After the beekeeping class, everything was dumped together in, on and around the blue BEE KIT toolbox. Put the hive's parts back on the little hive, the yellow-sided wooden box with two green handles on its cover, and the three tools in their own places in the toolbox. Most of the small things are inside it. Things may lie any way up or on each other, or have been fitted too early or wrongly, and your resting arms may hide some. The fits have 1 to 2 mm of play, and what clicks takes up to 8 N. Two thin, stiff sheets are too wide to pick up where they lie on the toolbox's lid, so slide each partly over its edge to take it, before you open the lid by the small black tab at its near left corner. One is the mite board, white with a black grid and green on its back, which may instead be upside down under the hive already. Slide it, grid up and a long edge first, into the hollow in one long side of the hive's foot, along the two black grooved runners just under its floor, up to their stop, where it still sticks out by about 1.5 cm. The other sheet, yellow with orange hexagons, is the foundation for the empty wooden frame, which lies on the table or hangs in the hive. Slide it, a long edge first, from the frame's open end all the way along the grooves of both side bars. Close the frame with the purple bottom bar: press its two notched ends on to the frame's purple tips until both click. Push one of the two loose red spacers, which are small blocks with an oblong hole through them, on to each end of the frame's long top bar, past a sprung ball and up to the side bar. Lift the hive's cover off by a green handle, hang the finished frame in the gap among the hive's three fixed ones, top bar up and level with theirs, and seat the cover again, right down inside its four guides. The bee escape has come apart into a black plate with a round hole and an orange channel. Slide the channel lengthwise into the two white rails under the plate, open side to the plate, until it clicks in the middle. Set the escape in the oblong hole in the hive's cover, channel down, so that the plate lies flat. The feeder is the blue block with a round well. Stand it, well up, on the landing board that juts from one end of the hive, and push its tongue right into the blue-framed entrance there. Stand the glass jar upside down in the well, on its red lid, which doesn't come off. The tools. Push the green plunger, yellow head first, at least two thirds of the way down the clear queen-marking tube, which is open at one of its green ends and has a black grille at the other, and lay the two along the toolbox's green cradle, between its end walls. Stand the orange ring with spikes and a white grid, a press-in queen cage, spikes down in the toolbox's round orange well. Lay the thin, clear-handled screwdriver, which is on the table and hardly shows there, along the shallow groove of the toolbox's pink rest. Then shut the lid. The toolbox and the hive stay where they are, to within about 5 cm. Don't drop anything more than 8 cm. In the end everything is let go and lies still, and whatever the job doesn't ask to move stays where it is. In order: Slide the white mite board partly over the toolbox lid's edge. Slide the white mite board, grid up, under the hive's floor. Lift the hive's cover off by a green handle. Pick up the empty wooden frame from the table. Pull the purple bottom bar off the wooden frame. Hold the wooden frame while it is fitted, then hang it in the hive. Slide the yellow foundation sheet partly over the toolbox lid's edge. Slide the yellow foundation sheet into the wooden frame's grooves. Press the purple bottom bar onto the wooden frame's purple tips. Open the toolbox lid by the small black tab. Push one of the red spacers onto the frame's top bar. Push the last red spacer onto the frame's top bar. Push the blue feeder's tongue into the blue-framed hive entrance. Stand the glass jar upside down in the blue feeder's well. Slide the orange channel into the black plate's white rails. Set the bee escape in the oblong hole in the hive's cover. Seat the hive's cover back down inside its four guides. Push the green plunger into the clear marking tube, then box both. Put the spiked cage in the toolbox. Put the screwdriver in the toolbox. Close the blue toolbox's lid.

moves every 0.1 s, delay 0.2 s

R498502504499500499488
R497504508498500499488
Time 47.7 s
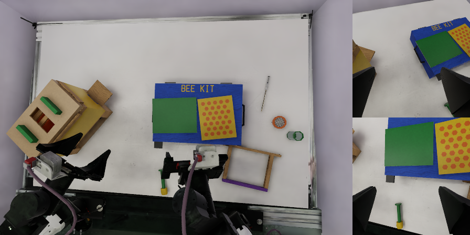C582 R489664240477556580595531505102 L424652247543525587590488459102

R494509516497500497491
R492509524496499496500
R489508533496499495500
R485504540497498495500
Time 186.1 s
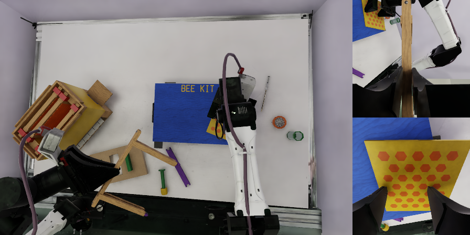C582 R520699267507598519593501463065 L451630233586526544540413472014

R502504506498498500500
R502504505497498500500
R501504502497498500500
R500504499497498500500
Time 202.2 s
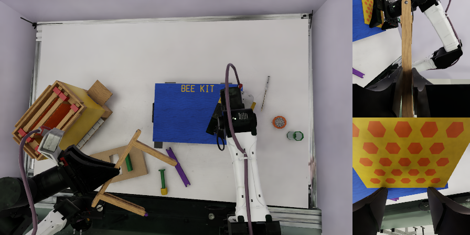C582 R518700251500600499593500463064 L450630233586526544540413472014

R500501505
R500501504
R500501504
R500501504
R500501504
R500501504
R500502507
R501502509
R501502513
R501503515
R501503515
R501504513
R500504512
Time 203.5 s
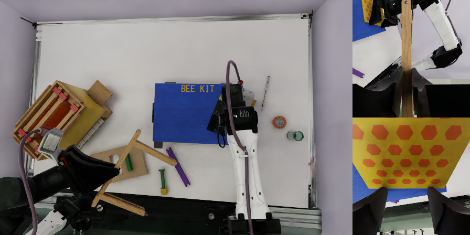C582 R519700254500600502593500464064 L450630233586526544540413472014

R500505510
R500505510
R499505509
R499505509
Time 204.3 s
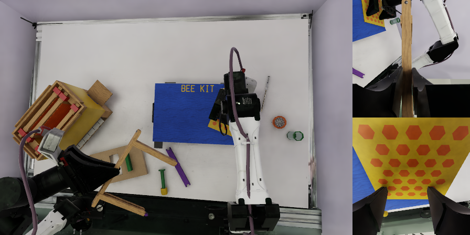C582 R521700264501600505593501464064 L450630233586526544540413472014

R499506507496500501500
R499506502496501501500
R499506501496501501500
R499507501495501501500
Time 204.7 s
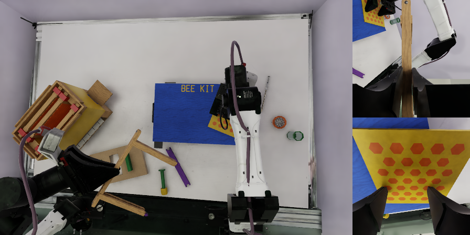C582 R521700268501600505593501464064 L450630233586526544540413472014

R499507501495501501500
R499507501495500501500
R498507500495500502500
R498507501495500502500
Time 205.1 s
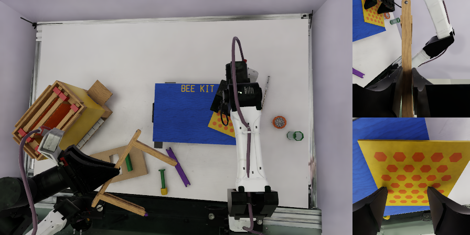C582 R522700270501600506593501464064 L450630233586526544540413472014

R498507499495501502500
R497507495495501502500
R497507493495501502500
R497507493495501502500
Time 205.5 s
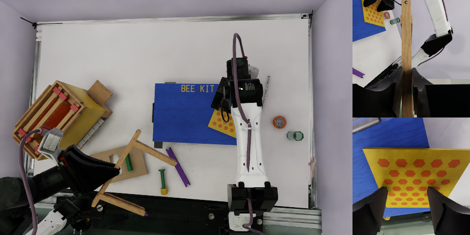C582 R522700273501600506593501464064 L450630233586526544540413472014

R497507493495501502500
R497507493495501502500
R497507493495501502500
R497506493495501502500
R497507493495501502500
R497507493495501502500
R497507493495501502500
R497506493495501502500
R497507493495501502500
R497502494496501501500
R497498494497500501500
R498490494497501501500
R500482494497501502500
R503475491498502504470
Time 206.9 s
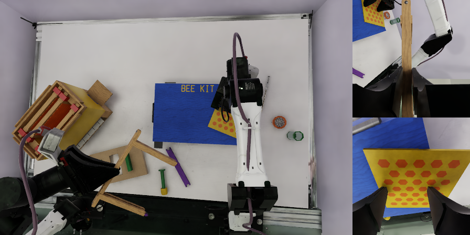C582 R522700273501600505593501464064 L450630233586526544540413472014

R506469484498502506470
R510470476499503510478
R511469473502504514500
R512469473507505518500
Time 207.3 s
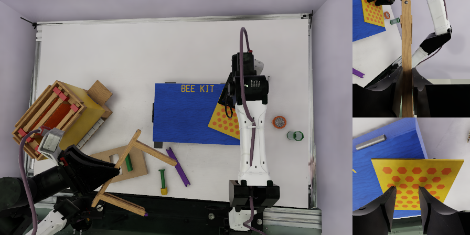C582 R525697277500599511593504463035 L450630233586526544540413472014

R512469476513506520500
R510472483517506522500
R507476488518505523500
R506478492519505523500
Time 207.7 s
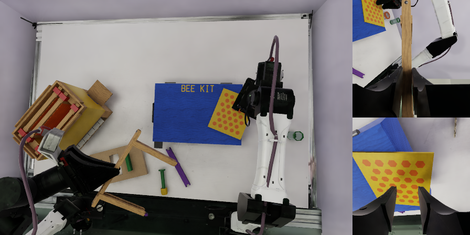C582 R534694273490598518588517456035 L450630233586526544540413472014

R505479493520504524500
R504478493520504524500
R503476493522503524500
R502475494523503523500
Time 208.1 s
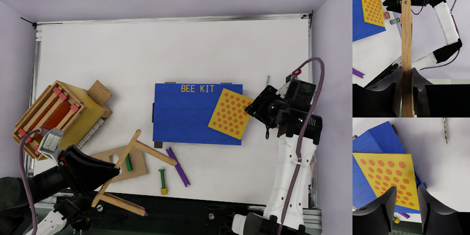C582 R542694271477591536579539452035 L450630233586526544540413472014

R501476494523502523500
R499479495524501522500
R497482495526500521500
R493488494527499520500
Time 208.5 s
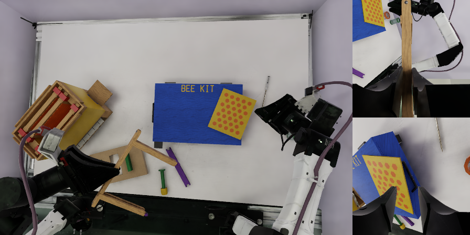C582 R549694270468577555567559455035 L450630233586526544540413472014

R491490494528498518500
R489489498528497516500
R487487500526497515500
R486481502520496512500
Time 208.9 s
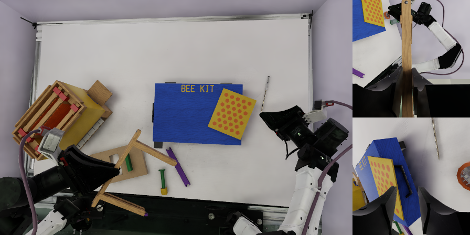C582 R553699268462560571556576466035 L450630233586526544540413472014

R484480502516496511500
R482481502512496511500
R480488498509496512500
R479492496505497513500
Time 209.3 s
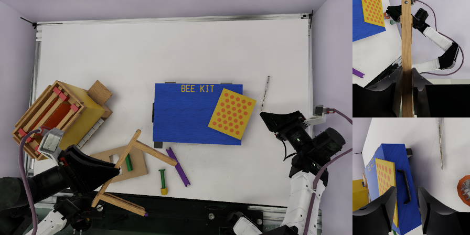C582 R553700269460544581551583480035 L450630233586526544540413472014

R479493496503497512500
R479496496501497512500
R479498496500496512500
R479498495499495511500
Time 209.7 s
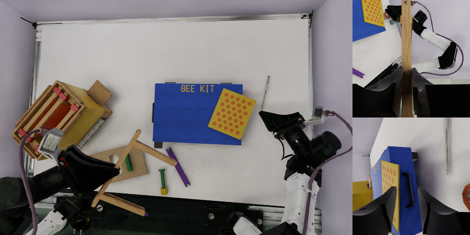C582 R552699270460536584548587485035 L450630233586526544540413472014

R480496494499495510500
R480495492498494509500
R480495491498494508500
R480496491498494508500
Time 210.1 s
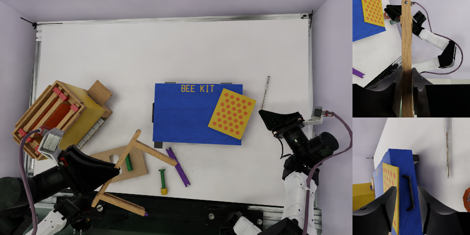C582 R552700271461534586545588486035 L450630233586526544540413472014

R481496491497494508500
R483496492498495507500
R488495494498496505500
R493496495499498503500
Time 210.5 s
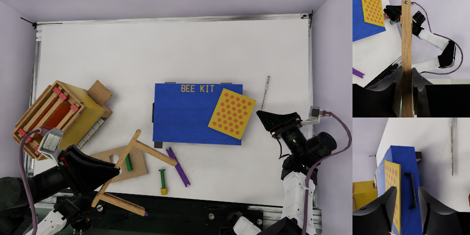C582 R549700271457532584542590487035 L450630233586526544540413472014

R497497497
R499496498
R500497500
hold
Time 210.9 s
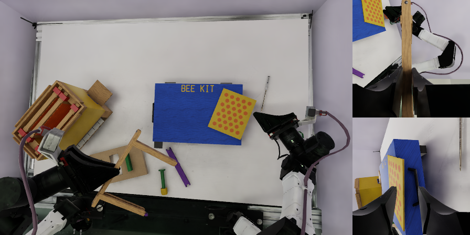C582 R547699269454532583538591487035 L450630233586526544540413472014

hold
hold
hold
hold
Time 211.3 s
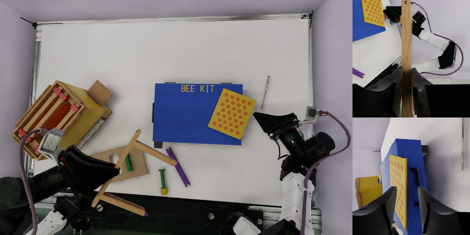C582 R547698269454531583539591487035 L450630233586526544540413472014

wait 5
R500502502499501500500
R497503503
R495504505500501502500
R493505507
R494504509501502502500
R494504511500502502500
R495505511500503503500
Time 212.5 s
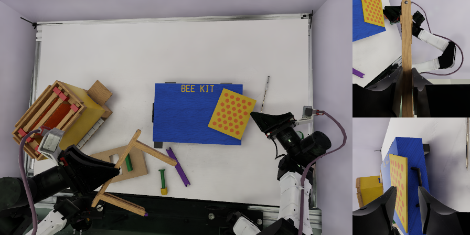C582 R544699270453531582537592487035 L450630233586526544540413472014

R496506510499503503500
R498506508500503502500
R498505509500502502500
R497504509
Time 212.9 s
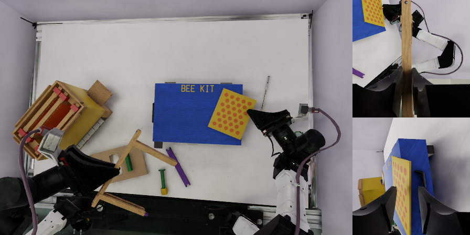C582 R541699272453530583535593487035 L450630233586526544540413472014

R497504509500502502500
R499504507
R502505505
R503506504
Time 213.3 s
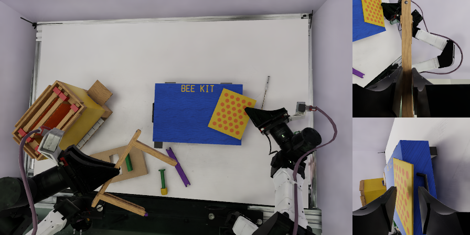C582 R540699273453529583534593487035 L450630233586526544540413472014

R503506503
R502505502
R502503502
hold
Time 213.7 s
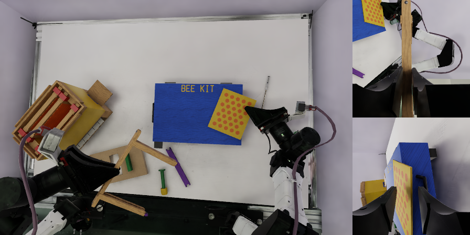C582 R540700274454529584533593486035 L450630233586526544540413472014

hold
hold
hold
hold
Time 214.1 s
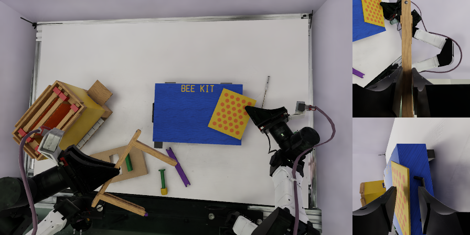C582 R540700275454529584533593486035 L450630233586526544540413472014

R500496500500500500478
R500493500500500500478
R500490500500500500484
R499488500
R499486501
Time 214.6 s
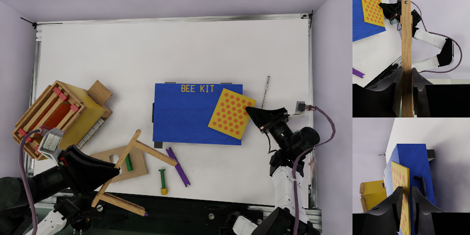C582 R540700275454529584533593486014 L450630233586526544540413472014

R499483501
R500483501501500499488
R500483502502500499488
R500486502502500499491
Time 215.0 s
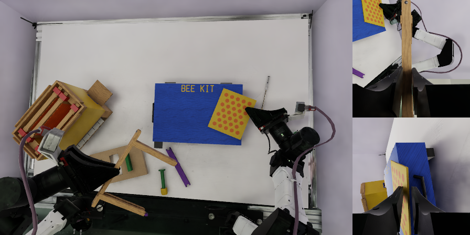C582 R540700274454530584532594484011 L450630233586526544540413472014

R500492502500500499493
R500493502500500498493
R501494502500500498494
R499490502
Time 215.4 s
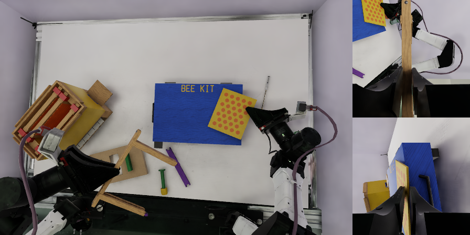C582 R540698275454529584531594485008 L450630233586526544540413472014

R498488501
R496483501
R495480502
R493476502
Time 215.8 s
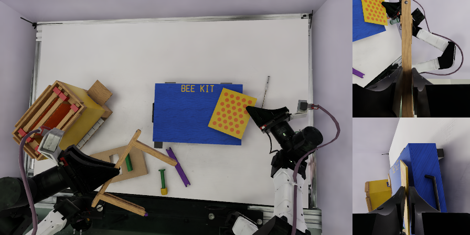C582 R539694275453528584531594486005 L450630233586526544540413472014

R492473503
R491468503
R489460504
R492467503
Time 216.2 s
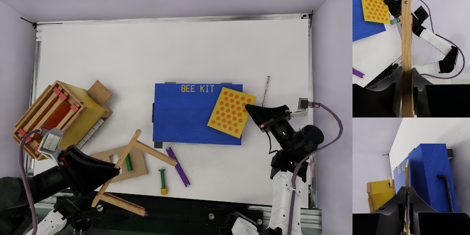C582 R537689276454530584533593485003 L450630233586526544540413472014

R495478501
R498491500
R499496500499500503498
R499494500
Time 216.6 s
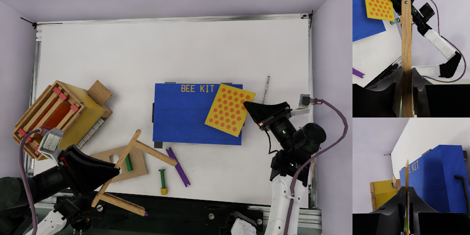C582 R535681277455530584535592486003 L450630233586526544540413472014

R499493501
R499493501
R500494501
R500494501
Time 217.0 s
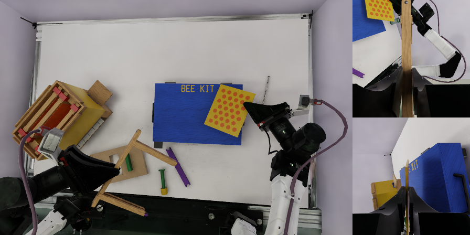C582 R535681277455531584534593484003 L450630233586526544540413472014

R500495501
R500496500
R500497500
hold
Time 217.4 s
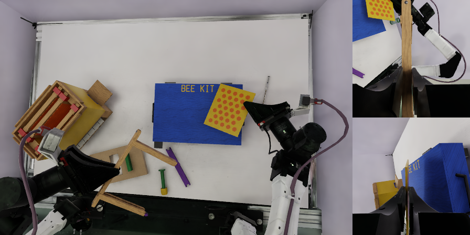C582 R535680277454530584533593484003 L450630233586526544540413472014

hold
hold
hold
hold
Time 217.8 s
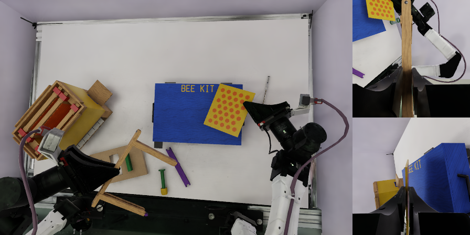C582 R535680277454529584533593485003 L450630233586526544540413472014

hold
L498500505498499498490
L496500510497497496490
R500496498500500501498 L493501519494495491490
R500492497501500503498 L492503525491494487490
R498482493501500505498 L492504530488493483490
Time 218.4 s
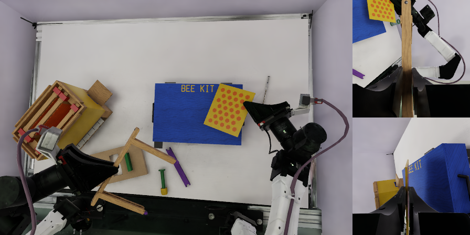C582 R535679277454529584533593486003 L449630235585525546540412474014

R496472489502499507498 L492502533487492480490
R496462485503499510498 L494498534487493478490
R496457482502499512498 L495496534488493478490
R496466485500499512498 L498494526491496482490
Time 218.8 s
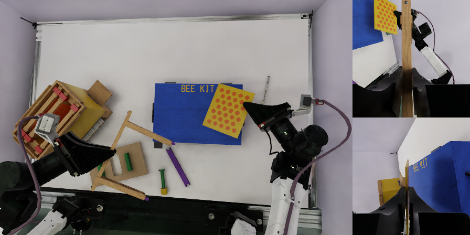C582 R534674276452526584530595488003 L446633245583520552530405488014

R495466485500499513498 L504495525494497485490
R495464485499498514498 L508495525495498487490
R495461484500499514498 L511498528496498488490
R495458484501499514498 L516502534496498490490
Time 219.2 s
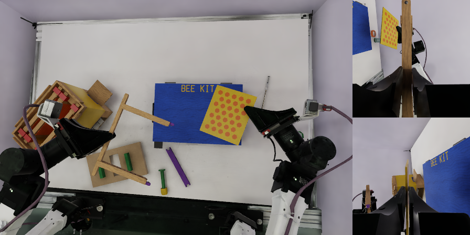C582 R533663271449518584520598492003 L445633255582513556516401500014

R494457485501499513498 L520500537498498492490
R494459486501499513498 L524496538500498493490
R494467490500499512498 L524490537503498494490
R495476494499500510498 L524487531504498495490
